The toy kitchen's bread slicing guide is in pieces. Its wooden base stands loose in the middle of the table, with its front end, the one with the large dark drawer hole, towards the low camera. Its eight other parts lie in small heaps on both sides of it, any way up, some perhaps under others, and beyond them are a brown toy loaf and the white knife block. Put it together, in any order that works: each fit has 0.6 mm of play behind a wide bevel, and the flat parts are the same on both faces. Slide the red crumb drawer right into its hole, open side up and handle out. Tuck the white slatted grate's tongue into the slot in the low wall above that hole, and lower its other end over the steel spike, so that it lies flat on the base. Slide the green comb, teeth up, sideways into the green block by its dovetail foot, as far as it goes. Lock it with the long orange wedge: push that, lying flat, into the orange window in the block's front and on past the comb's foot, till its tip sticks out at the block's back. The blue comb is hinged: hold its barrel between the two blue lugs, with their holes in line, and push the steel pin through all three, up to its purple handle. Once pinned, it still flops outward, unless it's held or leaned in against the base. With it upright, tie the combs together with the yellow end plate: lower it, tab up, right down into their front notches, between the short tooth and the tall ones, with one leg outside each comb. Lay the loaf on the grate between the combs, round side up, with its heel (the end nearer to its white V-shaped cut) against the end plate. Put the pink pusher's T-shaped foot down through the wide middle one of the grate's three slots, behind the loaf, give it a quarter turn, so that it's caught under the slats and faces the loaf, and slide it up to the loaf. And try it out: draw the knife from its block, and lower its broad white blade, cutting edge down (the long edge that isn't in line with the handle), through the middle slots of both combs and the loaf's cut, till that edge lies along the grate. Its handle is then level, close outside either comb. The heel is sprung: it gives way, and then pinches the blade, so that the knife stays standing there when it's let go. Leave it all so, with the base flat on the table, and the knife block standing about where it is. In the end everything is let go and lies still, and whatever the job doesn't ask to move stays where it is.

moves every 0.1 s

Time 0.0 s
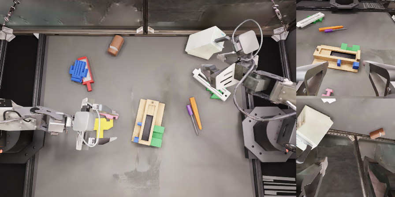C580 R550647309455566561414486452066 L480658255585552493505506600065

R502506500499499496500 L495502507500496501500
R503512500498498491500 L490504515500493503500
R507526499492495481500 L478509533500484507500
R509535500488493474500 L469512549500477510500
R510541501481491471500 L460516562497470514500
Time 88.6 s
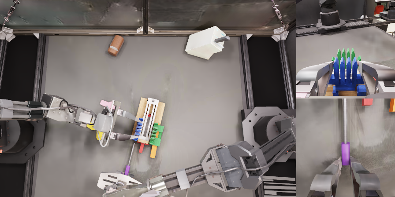C580 R482692215504600501597497475013 L498668253594526477525496597044

R500498503 L496498501498499497490
R499495502 L492498501496499495490
R498494501 L488500501495499494490
R498493500 L486502502495499494490
R498493500 L487504503496499495490
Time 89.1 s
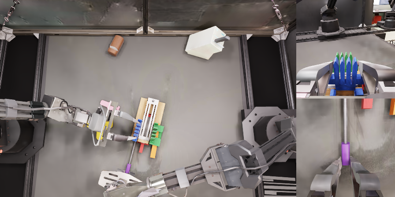C580 R483694216505600501597496474013 L496665252596515475525498597044

R498493500 L490504503497499497490
R498492499 L492506502
R498493500 L493508502
R499495500 L494510503
L494511503
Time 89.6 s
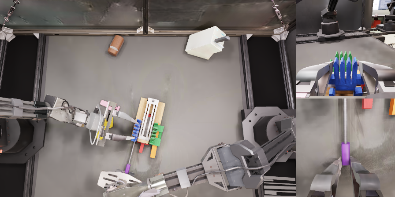C580 R482692215503600501597497475013 L495666252596512475525499597044

L496511503
L497511503
L498511503
L500511501
L501509501
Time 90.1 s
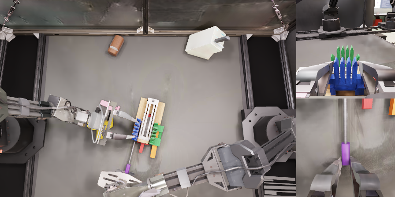C580 R482692215503600501597497475013 L495670253596513476524500597043

L502507501
L501504502
L500503501
hold
L499501502
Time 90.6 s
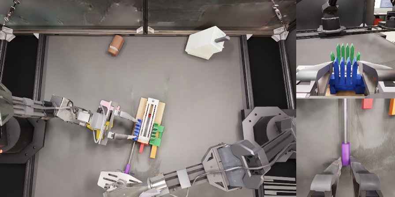C580 R482692215503600501597497475013 L495672253596513476524500597043

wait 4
R500500500
R500500503
R501499504
R501499506
R501499508
R502499508
R502499510
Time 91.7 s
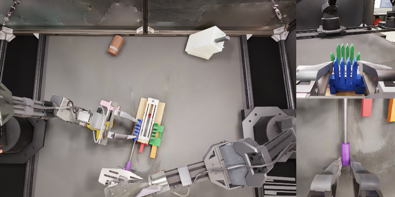C580 R483692218503600501597497475013 L495672253596513476524500597043

R502500511
R503500513
R503501515
R503500514
R503500513
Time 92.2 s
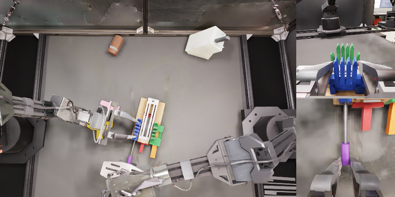C580 R484692223503600501597497475013 L495672253596513476525500597043

R503501511
R503501511
R502501512
R501501511
R500501511
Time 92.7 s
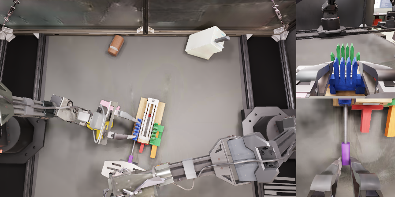C580 R485692223502600500597498477013 L495672253596513476524500597043

R500502510
R500502510
R500502510
R501502509
R500501508
R500501507
R500501505
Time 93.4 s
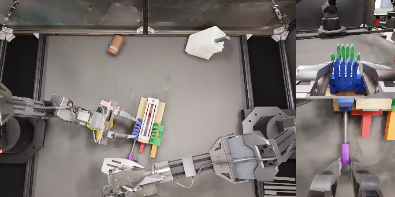C580 R485692226503600501597497475013 L495672253596513476524500597044

hold
hold
R500501498
R500501498
R500501498
R500501497
R500501497
R500501497
R500500497
R500500497
R500500497
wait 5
R500501499500500500514
R500501499500500500508
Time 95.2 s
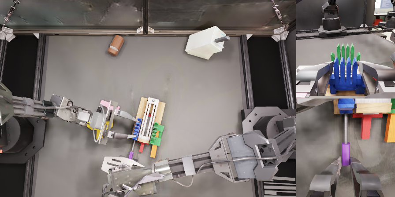C580 R485692227503600501597497475018 L495672253596513476524500597044

R499501496500500500505
R499501492
R497500486
R495501481
R493502482
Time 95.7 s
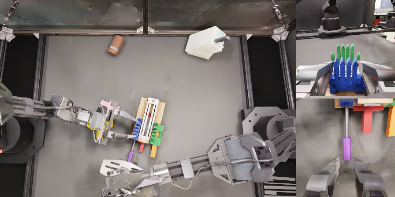C580 R484691224503600501597497474021 L495672253596513476524500597044

R490502486
R490502493
R491502497
R495502502
R498501505
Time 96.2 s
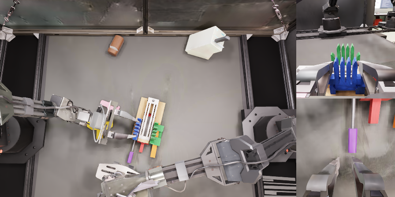C580 R481691222503600502597497475021 L495672253596513476524500597044

R500501509
R501501512
R502500513
R502497513
R502496517
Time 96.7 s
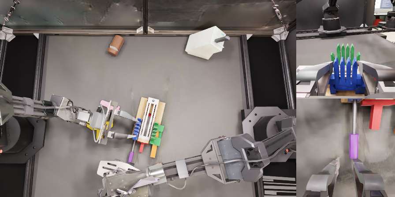C580 R481693223503600501597497476021 L495672253596513476524500597044

R502495521
R502496525
R502496529
R502497533
R502498536501503499500
